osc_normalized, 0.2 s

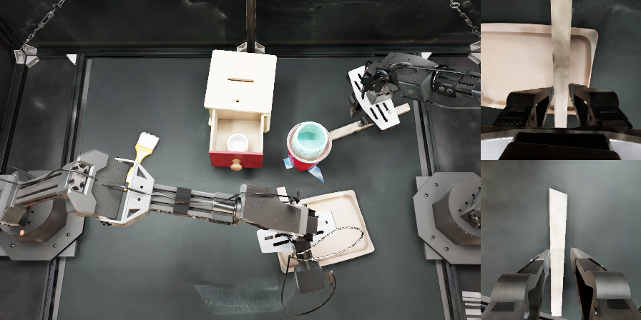R 222 -253 47, 2 1 -100, 92 40 2, 21. L -43 -95 47, 6 -9 -99, -26 96 -10, 18. Camera -202 0 959, 33 2 -94, 1 -100 -2

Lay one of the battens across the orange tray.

[0.000, 0.000, 0.000, 0.000, 0.000, 0.000, 0.33, -0.005, -0.023, -0.005, 0.003, 0.000, -0.030, 1.00]
